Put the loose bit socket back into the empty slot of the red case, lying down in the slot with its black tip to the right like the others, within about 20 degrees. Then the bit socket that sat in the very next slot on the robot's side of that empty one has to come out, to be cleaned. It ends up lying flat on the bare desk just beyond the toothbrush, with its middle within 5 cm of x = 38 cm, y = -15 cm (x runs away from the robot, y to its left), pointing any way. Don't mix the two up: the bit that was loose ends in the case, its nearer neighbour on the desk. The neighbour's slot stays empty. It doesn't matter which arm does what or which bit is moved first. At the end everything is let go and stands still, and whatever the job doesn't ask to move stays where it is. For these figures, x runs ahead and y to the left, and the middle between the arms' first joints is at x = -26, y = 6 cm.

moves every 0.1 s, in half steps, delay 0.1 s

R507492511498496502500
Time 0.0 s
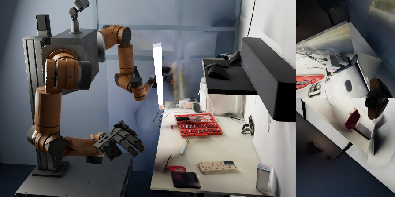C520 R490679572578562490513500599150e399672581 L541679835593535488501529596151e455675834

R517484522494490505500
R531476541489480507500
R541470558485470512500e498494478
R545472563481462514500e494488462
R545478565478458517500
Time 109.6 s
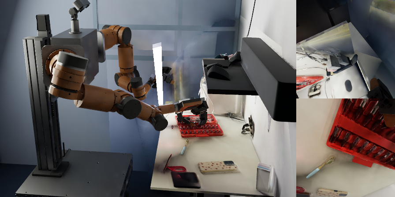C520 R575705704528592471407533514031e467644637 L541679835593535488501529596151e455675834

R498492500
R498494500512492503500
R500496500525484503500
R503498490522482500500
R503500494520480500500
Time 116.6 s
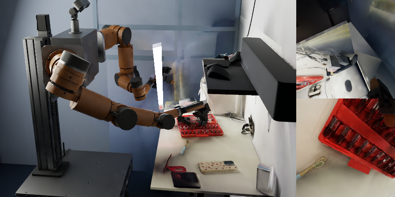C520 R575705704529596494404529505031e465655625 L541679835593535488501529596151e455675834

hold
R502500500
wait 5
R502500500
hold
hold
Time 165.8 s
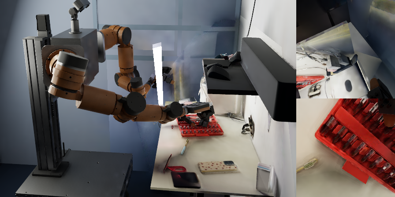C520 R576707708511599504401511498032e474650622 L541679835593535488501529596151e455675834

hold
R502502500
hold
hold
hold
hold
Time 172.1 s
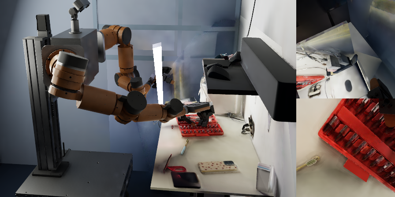C520 R576706707510599502401510498026e475650619 L541679835593535488501529596151e455675834

R498502502
hold
hold
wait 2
R502502500
R502504500
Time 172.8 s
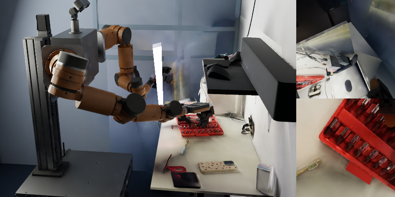C520 R575707707509600503400509501026e474651621 L541679835593535488501529596151e455675834

hold
hold
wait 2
R500502500503500506500
R500504500505500511500
R504500500503500506500
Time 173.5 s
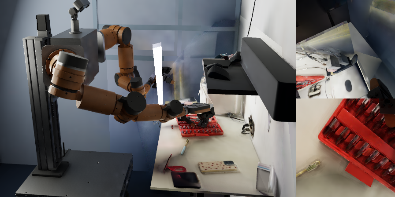C520 R575708707505600505400505501026e474650621 L541679835593535488501529596151e455675834

hold
hold
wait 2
R500496500497500492505
R500490500492500485505
R496492500494500485500
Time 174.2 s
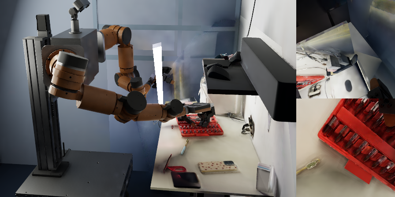C520 R576707707509600503400509501031e474650621 L541679835593535488501529596151e455675834

R494494501496500484500
R496500500499502492500
R498502502
hold
hold
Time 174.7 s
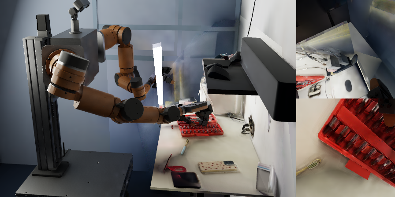C520 R575706707517598500402517501032e470653622 L541679835593535488501529596151e455675834

hold
R498502500
hold
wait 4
R498500498
R496500498
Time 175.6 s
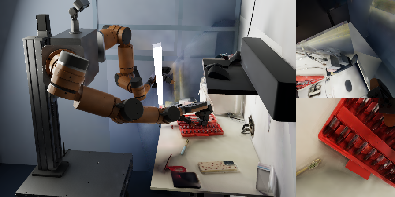C520 R575706707517598500402517501032e470653622 L541679835593535488501529596151e455675834

hold
hold
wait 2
R498502498
R498504498
hold
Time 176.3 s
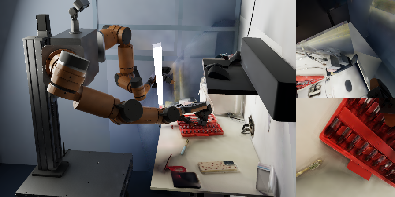C520 R574706707517598500402517501031e470654622 L541679835593535488501529596151e455675834

hold
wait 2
R498500498
R494500497
R496500498
hold
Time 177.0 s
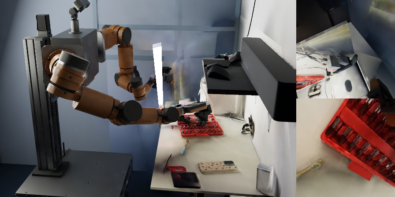C520 R574706706517598500402517501031e469654621 L541679835593535488501529596151e455675834

hold
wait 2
R498496498500500498509
R496494496500500496509
R498496498
hold
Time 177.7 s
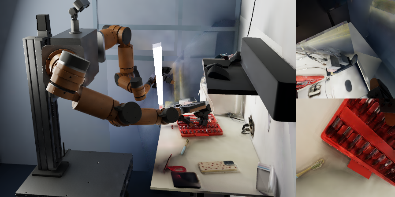C520 R573705706519598500402519501040e468656620 L541679835593535488501529596151e455675834

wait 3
R496500496
R491500495
R496500498
hold
hold
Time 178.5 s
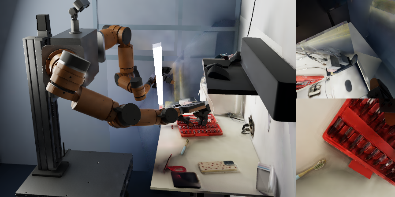C520 R573705705519598500402519501041e467657619 L541679835593535488501529596151e455675834

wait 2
R500492500
R502482500
R504490500500502496491
R506500501499504492491
R504506504
R504506504
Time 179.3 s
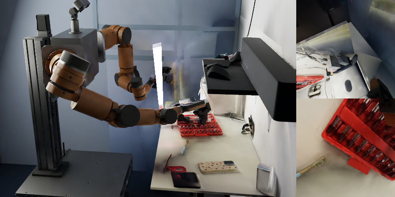C520 R574704705522597499403522502032e467657620 L541679835593535488501529596151e455675834

R502504502
R500504500
hold
hold
hold
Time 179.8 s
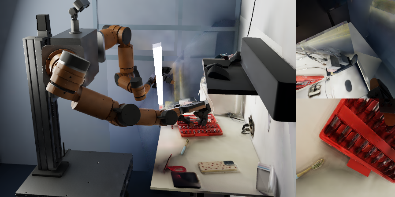C520 R574705706522598499403522503032e467656622 L541679835593535488501529596151e455675834

hold
R502502500504498500500
R504508500508498499500
R502506498
hold
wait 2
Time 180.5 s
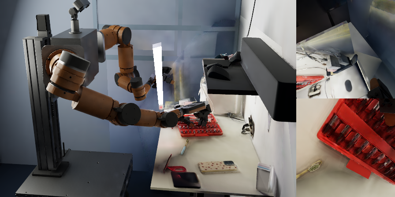C520 R574705706523597502403523502032e468655622 L541679835593535488501529596151e455675834

hold
hold
hold
R502500500
R504502500
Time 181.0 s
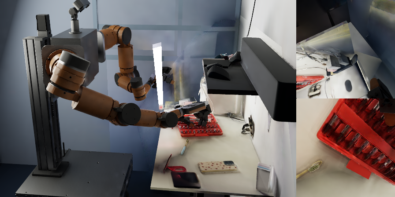C520 R574706706523597503403523502032e468655622 L541679835593535488501529596151e455675834

hold
hold
hold
hold
R502500502
R504500502
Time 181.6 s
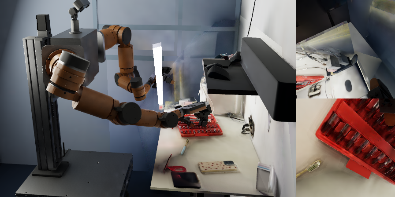C520 R575706706523597503403523502032e468654622 L541679835593535488501529596151e455675834

R502498500
hold
hold
hold
hold
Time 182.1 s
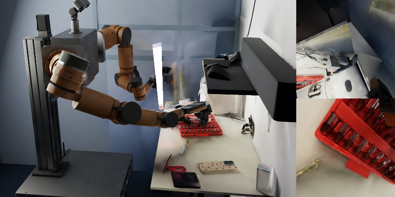C520 R575705706523597503403523502032e469654623 L541679835593535488501529596151e455675834

hold
hold
R500502500
R500504500
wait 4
R500498500
R502496500
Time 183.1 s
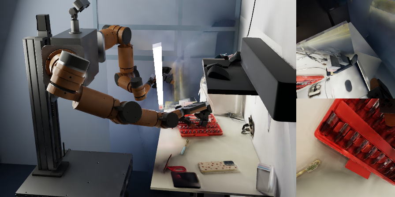C520 R575706706523597503403523502032e469654623 L541679835593535488501529596151e455675834

hold
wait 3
R502498500
R504496500
hold
hold
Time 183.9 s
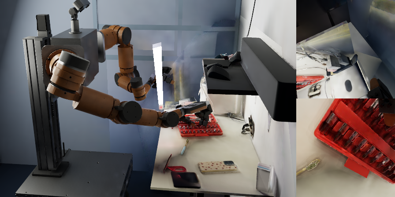C520 R576705706523597503403522502032e469653623 L541679835593535488501529596151e455675834

hold
hold
hold
R502498500
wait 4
R504498500
R506498499
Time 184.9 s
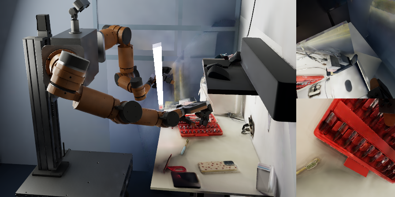C520 R576705706523597503403522502032e469653623 L541679835593535488501529596151e455675834

hold
hold
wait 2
R502498502
R504496502
hold
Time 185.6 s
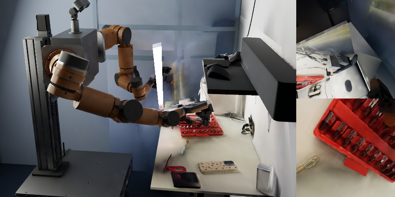C520 R577704706523597503403522502032e470652623 L541679835593535488501529596151e455675834

hold
hold
hold
R496500500
R492500501
R492506499
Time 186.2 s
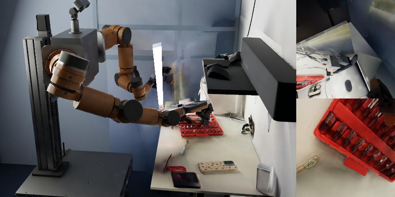C520 R577704706523597503403523502032e470652623 L541679835593535488501529596151e455675834

R494510499
R496506500
hold
hold
hold
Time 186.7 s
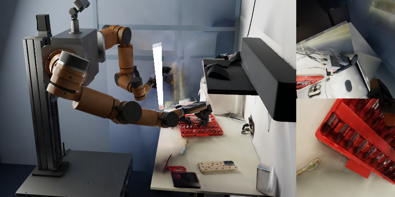C520 R576705706523597503403523502032e469653623 L541679835593535488501529596151e455675834

R502502500
R502504500
hold
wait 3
R502498500
R504496500
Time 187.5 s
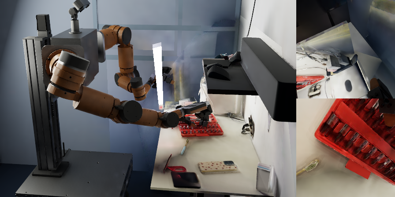C520 R576706706523597503403522502032e469653623 L541679835593535488501529596151e455675834

R504498500
hold
hold
hold
R500498500
R502496500
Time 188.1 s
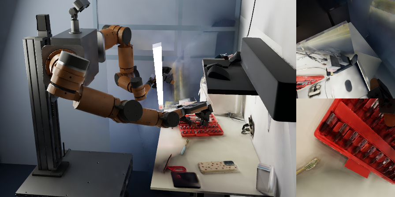C520 R576705706523597503403523502032e470652624 L541679835593535488501529596151e455675834

hold
hold
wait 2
R502498500
R504498500
hold
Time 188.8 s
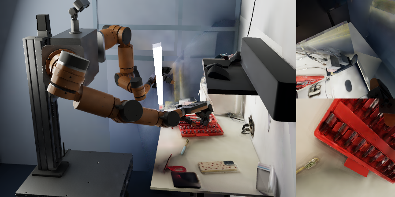C520 R577705706523597503403522502032e470652624 L541679835593535488501529596151e455675834

hold
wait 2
R502500500
R504498500
hold
hold
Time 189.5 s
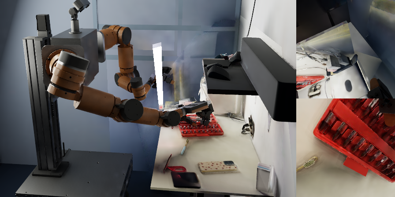C520 R577704706523597503403523502032e470652624 L541679835593535488501529596151e455675834

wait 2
R498492500
R496482500
R488486501487504513500
R482494502473508527500
R480490504469508528509
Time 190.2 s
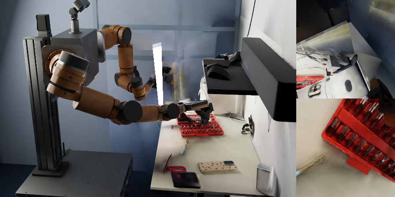C520 R575703705513599495401514504032e470653622 L541679835593535488501529596151e455675834

R485486506467508526509
R492496505481504512500
R491510513505502506500
R498512500
R498508498
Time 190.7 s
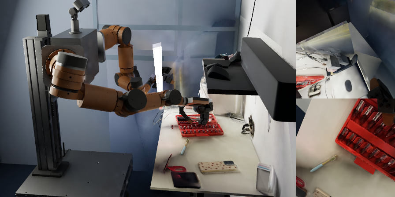C520 R572703706498597478400500508042e474646627 L541679835593535488501529596151e455675834

R500504500
hold
hold
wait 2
R500502500
R498504498
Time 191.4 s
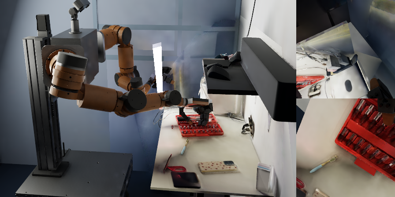C520 R572704706498598478400500508042e474646628 L541679835593535488501529596151e455675834

R496504498
R496504498
R496502500
R496502500
R496500500
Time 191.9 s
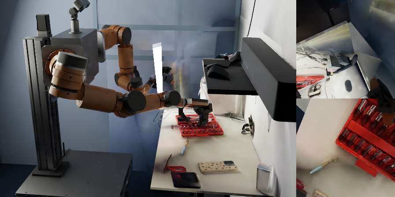C520 R571705706498598478400500508042e473647627 L541679835593535488501529596151e455675834

R496500500
hold
hold
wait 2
R498500498
R496500498
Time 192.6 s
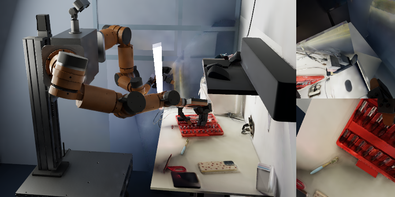C520 R571705706498598478400500508042e473648627 L541679835593535488501529596151e455675834

R496500500
R496498500
R494498499
R494498499
R496500498
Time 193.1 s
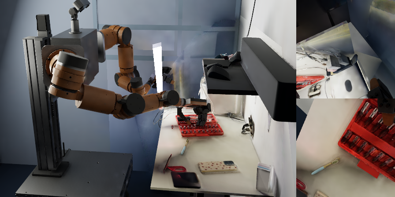C520 R569705706498598478400500508042e472649626 L541679835593535488501529596151e455675834

R496500498
R496498500
R494498501
R494498499
R496498498
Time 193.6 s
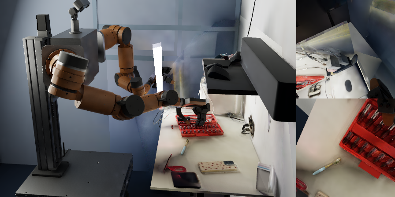C520 R568704706498598478400500508042e471650626 L541679835593535488501529596151e455675834

Re489504507
Re489504507
R496502502
hold
hold
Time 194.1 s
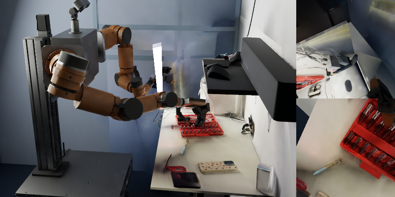C520 R568704706498598478400500508042e470651626 L541679835593535488501529596151e455675834

hold
hold
hold
R502494500
R504488500
